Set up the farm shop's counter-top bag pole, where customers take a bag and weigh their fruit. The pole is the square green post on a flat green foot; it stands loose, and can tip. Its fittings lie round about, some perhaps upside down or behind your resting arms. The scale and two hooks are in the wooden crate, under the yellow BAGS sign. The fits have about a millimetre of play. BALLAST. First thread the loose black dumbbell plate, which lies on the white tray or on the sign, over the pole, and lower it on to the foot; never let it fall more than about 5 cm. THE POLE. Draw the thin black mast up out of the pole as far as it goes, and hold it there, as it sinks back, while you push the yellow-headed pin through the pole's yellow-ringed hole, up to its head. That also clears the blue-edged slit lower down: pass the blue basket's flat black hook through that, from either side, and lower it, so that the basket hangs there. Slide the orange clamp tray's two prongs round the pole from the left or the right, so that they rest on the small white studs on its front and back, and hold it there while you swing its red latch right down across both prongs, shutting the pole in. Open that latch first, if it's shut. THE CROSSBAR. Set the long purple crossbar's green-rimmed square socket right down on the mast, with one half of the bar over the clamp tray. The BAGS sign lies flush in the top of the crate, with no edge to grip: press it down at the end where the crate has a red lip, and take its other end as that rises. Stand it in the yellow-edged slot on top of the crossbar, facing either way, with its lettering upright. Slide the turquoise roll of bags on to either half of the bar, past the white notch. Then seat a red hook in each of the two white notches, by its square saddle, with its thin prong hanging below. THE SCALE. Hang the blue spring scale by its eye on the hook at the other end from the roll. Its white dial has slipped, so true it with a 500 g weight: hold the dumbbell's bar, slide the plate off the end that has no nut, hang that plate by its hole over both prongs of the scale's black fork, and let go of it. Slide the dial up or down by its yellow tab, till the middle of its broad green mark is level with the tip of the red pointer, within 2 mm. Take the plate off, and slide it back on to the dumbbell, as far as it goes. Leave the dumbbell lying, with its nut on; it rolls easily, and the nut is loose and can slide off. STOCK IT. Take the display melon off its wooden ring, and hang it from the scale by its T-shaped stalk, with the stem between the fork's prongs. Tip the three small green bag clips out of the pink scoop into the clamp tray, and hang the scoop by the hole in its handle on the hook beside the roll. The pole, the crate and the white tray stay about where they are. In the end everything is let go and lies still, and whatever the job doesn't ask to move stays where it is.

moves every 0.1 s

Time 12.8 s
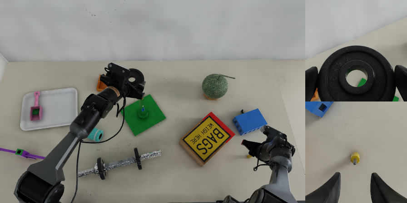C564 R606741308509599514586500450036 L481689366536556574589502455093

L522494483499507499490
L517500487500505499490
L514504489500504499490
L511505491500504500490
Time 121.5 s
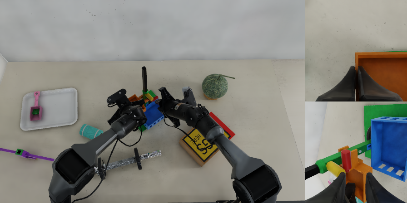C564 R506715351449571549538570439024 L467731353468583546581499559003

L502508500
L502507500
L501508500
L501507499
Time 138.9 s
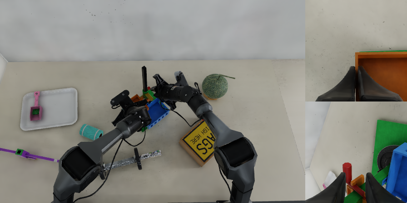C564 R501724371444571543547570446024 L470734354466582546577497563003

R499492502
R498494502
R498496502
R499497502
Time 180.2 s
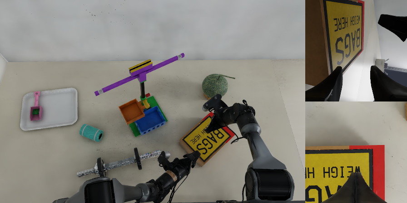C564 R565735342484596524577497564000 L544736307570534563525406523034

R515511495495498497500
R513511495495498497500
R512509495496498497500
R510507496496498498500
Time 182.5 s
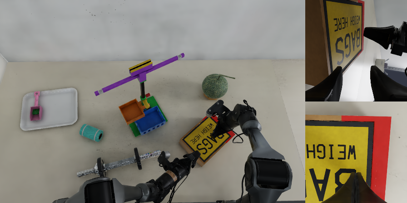C564 R572745337489599512574500567000 L544736307570534563525406523034

R499511505
R498508505
R497507505
R497507505
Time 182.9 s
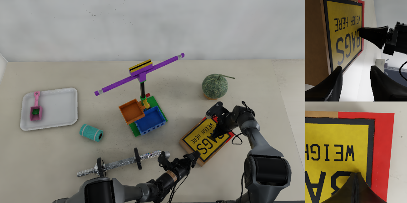C564 R573748337490599512574499567000 L544736307570534563525406523034

R496507505
R496508504
R496508504
R496506504
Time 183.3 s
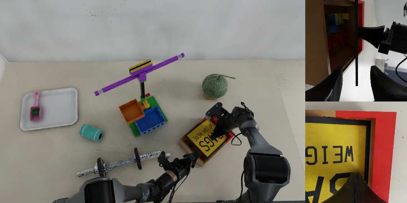C564 R573751338490599512574499567000 L544736307570534563525406523034

R496503504
R496501503
R497501503
R496501503
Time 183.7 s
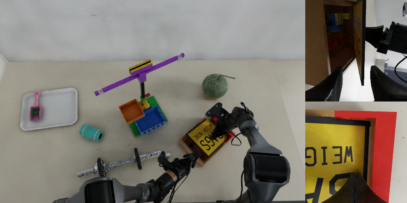C564 R573751338490599512574499567000 L544736307570534563525406523034

R496501503
R497500502
R498500501
hold
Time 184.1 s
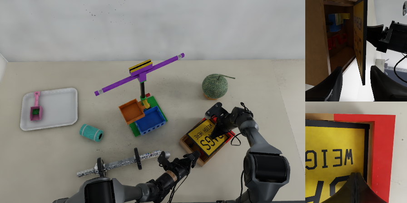C564 R572751338490599514574499567000 L544736307570534563525406523034

hold
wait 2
L508501507499499502500
L515502515497499504500
L521503520496499505500
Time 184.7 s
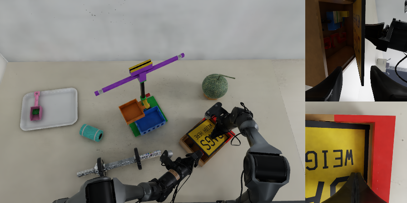C564 R572751338489599514574499567000 L548736308570536562527407524034

L522505523495499506500
L516505518496499505500
L510505512498500503500
L506504509
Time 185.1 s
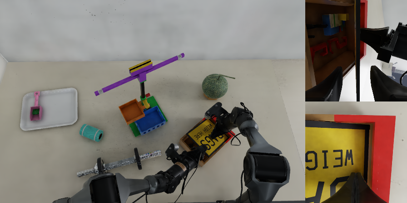C564 R572751338489599514574499567000 L552737313567541561531409528034

L506503508
L506501506
L504500504
L502500504
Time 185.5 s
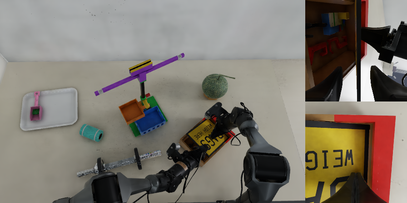C564 R572751338489599514574499567000 L553737313568542561531409528034

L502500504
L502500504500499500465
L502500504500499500465
L501500503500500500480
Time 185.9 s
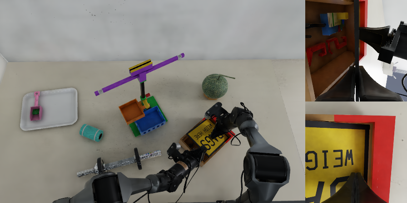C564 R572751338489598514574499567000 L553737314568542561531409528003

L500500502
L500500502
hold
R501492500 L496497497
R502484500 L492495492
R502478501 L488493489
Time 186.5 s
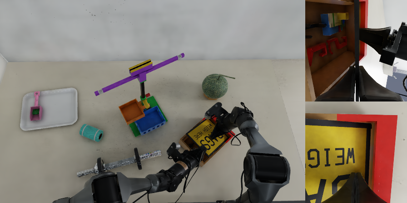C564 R572750338489599513574500567000 L553737313568542561531409528004

R502472503501501500500 L484491487
R509472509 L484484487
R516473513 L485478487
R521474516 L486473488
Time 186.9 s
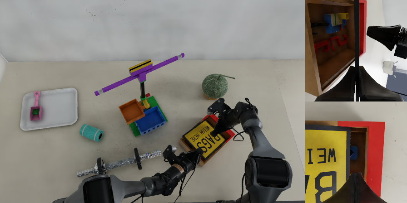C564 R573742340488598513575501566000 L548733310567543560532410528004

R523475517 L487469489
R517483511 L489472490
R511491506 L492478492
R507496502 L494484492
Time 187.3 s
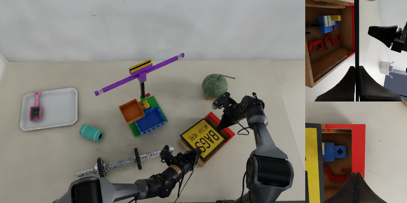C564 R576738343487598514575500566000 L546726309567542561531409528004

R506497502 L495486492
R506497503 L496487491
R507497503 L496486491
R506497503 L497488492
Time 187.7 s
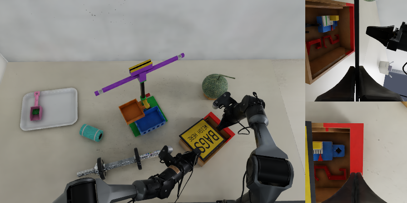C564 R577738344488598514575500566000 L545724308567542561531409528004

R504498502 L498490493
L498492494
L499494494
L499494494
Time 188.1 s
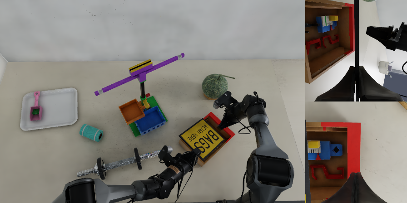C564 R578737344489598514575499566000 L544723307567542561531409528004

L499494494
L499494496
L499496498
L500498499
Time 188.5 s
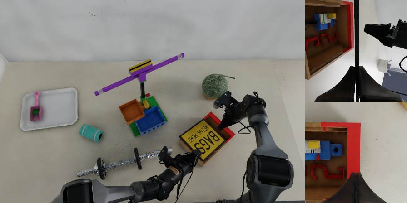C564 R578737344489598514575499566000 L544722306568542561531409528004

hold
hold
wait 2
L489490501496499498497
L477480502493497495497
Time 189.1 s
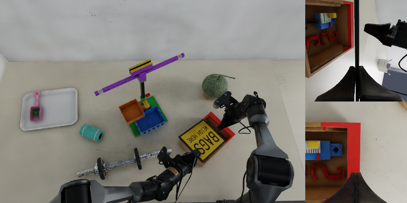C564 R578737344489598514575499566000 L543720305568542560530409529004

L469473503490496493497
L477480504492497494497
L476482502491497494497
L472482499489497493497
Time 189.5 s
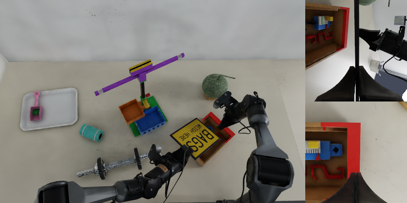C564 R578737344489598514575499566000 L534712305569542559522410537004

L467478498488497492497
L476484500491498494497
L475485498491498493497
L471484496490498492497
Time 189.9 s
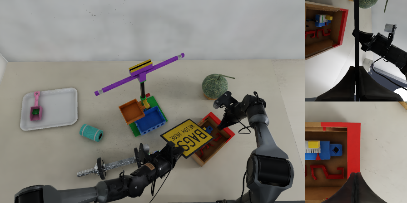C564 R578737344489598514575499566000 L525705304571541557514412546004

L466481494488498490497
L477486497491498493497
L476487495491499492497
L472485493490499491497
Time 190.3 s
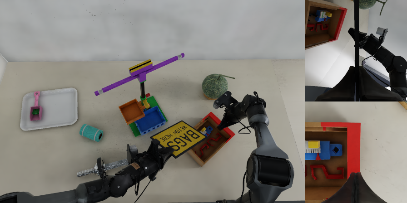C564 R578737344489598514575499566000 L515698302574539555504416554004

L467482492489499489497
L467479491489499488497
L466479490489500487497
L469480490490500487497
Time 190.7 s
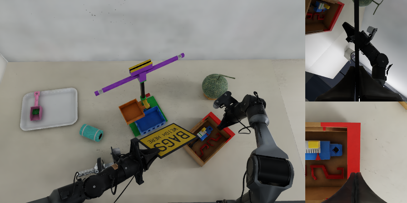C564 R578737344489598514575499566000 L504690299579533552490423563004

R489485513507495499500 L467472491492500485497
R478471526514491499500 L464463492492500482497
R469457534519489498500 L469451499493499480497
R464450537522488499500 L476443504493498480497
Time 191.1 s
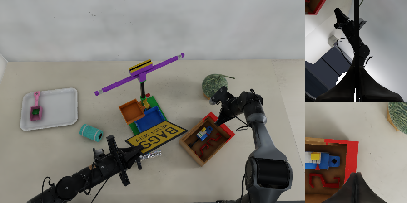C564 R572730350489596524568490572000 L492677298582519554472431567004

R461445535523488500500 L486439514495498484497
R460444532524488500500 L492435522496498486497
R459441528524488501500 L497437529495499487497
R458439525524489502500 L500441533494499488497
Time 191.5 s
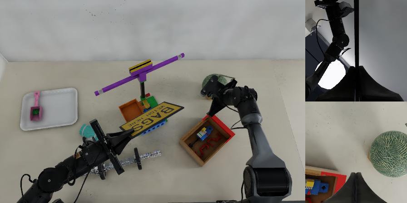C564 R560714360484588544558472577000 L487654305582505557458438566004

R457436520523489503500 L503449540490500489497
R456435516523489503500 L503451545487501489497
R456433511523489503500 L500454549485502488497
R456432507523489504500 L498458551484503488497
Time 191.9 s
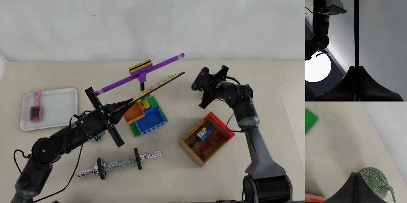C564 R547695365475576560548456576000 L487637321582501557450452572004

R462439502521491504500 L496470547484503490497
R467445499518492505500 L494475540484504490497
R470450498516493505500 L493480536485504490497
R478463499512495504500 L495488525488504493497
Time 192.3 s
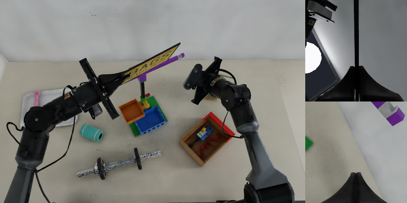C564 R537680365467564569543445572000 L484629334583501556448467579004

R480462497512496504500 L494491524488504493497
R478459494513495504500 L492491525487504492497
R475453492514494505500 L489490529486505491497
R480461493512495504500 L492493522488504493497
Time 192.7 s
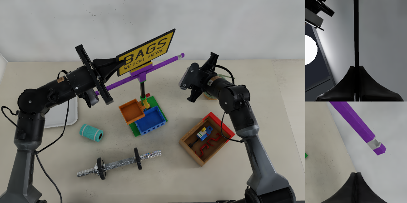C564 R531670364461556573540439568000 L480625342585501553448480583004

R481460492512496505500 L491498519488504493497
R480458490512495505500 L490500519487505492497
R478452487514494506500 L487502522486506492497
R483461489512495505500 L490502518488505493497
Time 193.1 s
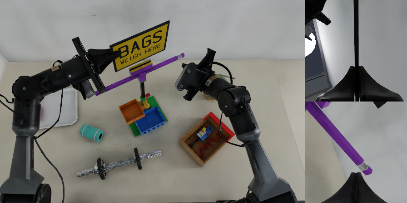C564 R525660361456547576539433564000 L476625348586501550450493586004

R484463488511496505500 L495505510492503495497
R485466489510496505500 L499505504496502497497
R486466489509497506500 L500505502497502498497
R489468489509497505500 L500506502497501498497
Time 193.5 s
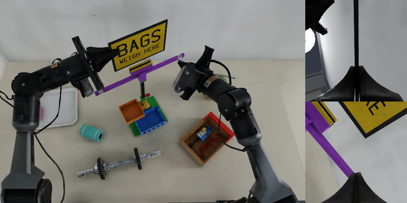C564 R521652359451540578537429560000 L476626350587501549451497587004

R490471490508497505500 L500506502
R492475491507498505500 L500505501
R492478492506498505500 L499503501
R494481493505498504500
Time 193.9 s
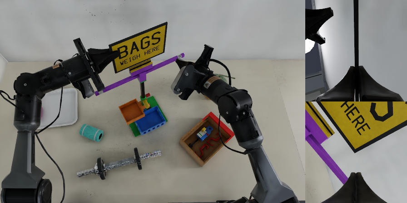C564 R520648357449536578537427558000 L476629350587502549451499587004

R495484495504499504500 L499501499
R496486495504499503500 L500503499
R497488496503500503500 L500505499
R497488496503500503500 L499505500
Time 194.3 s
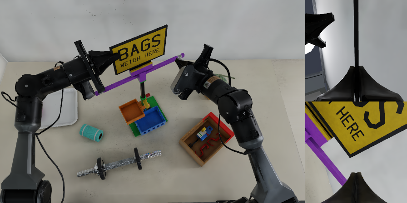C564 R519647357448535578537427557000 L476631350587502549451499587004

R498488496503500504500 L499502501
R499490497503500503500
R499494498 L499497501
L499497501
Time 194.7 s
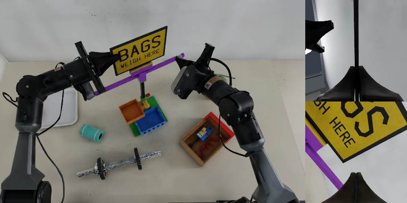C564 R519644356448531579539426554000 L476632350587502549451499587004

L499497500
R500503500 L499498500
R500503500
R500503500
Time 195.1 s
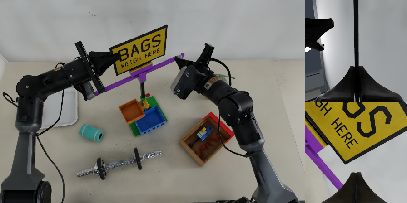C564 R518644356447531579539426555000 L476631350587501548452500587004

R500502501
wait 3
L499500501
L498500502
L498500502
L498500502
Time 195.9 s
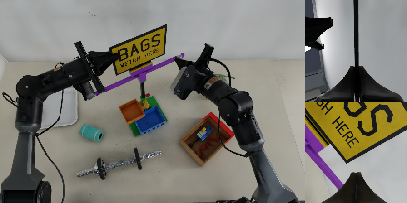C564 R518644356447531579539426555000 L476631350587500549451500587004

L498500502
L499500502
hold
hold
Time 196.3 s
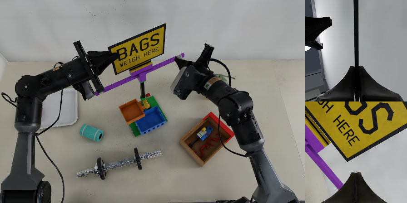C564 R518644356447531579539426555000 L475631350587500549451499587004

hold
L501502501
L501502501
L500502501
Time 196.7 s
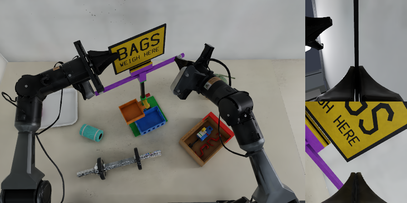C564 R518644356447531579539426555000 L475631350587500549451499587004

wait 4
L501501499
L502503498
L502505498
L502506499
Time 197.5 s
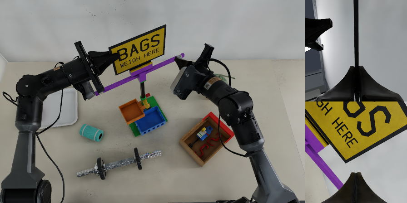C564 R518644356447531579539426555000 L475632351588501548452500588004

L501506499
L500505498
L501508498
L501509498
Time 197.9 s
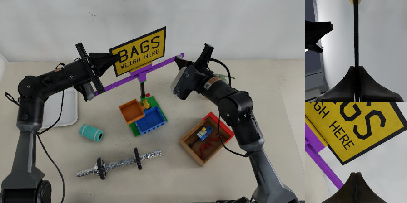C564 R518644356447531579539426555000 L475635351588501548452501588004

L501506498
L500504497
L501505497
L501504497
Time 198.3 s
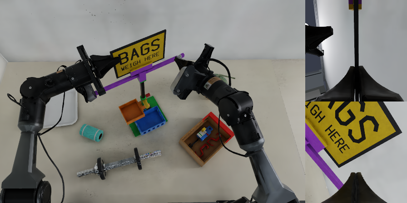C564 R518644356447531579539426555000 L475637351588501548452501588004

L500502497
L500501497
L501501498
L500501498
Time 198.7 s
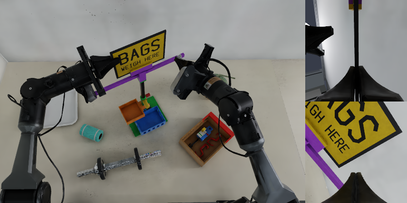C564 R518644356447531579539426555000 L475637351588500548452501588004

L500501498
L501501498
hold
hold
